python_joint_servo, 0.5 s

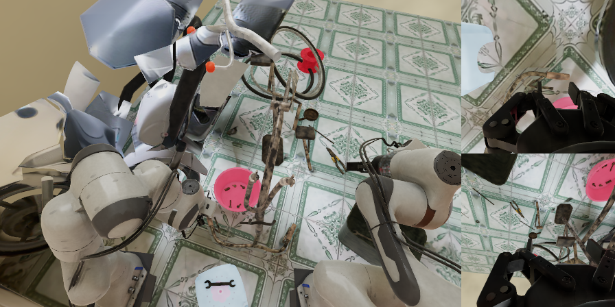R joints -3 -63 -7 -161 -3 128 -9, 351 -446 686, 49 0 -87, -2 100 -1, 88. L joints -57 19 5 -157 -30 176 38, 263 138 260, 0 1 -100, 88 47 1, 48. Camera -92 -25 1395, 54 3 -84, 9 -100 2
right.servo_j([-0.058, -1.106, -0.116, -2.814, -0.056, 2.230, -0.162])
right.gripper.move(0.088)
left.servo_j([-0.988, 0.335, 0.090, -2.743, -0.520, 3.066, 0.669])
left.gripper.move(0.048)

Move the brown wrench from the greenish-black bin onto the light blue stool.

left.servo_j([-0.980, 0.349, 0.081, -2.721, -0.537, 3.059, 0.677])
